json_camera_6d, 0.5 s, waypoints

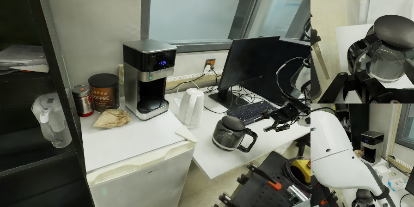R 539 110 789, -89 43 16, -17 -62 77, 62. Camera 658, 7 -83 -55
{"arm": {"position": [0.539, 0.110, 0.789], "rotation": [-0.431, -0.655, -0.620, -0.166, -0.618, 0.768], "gripper": 0.062}}

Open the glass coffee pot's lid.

{"arm": {"position": [0.518, 0.078, 0.768], "rotation": [-0.483, -0.760, -0.435, 0.220, -0.586, 0.780], "gripper": 0.088}}
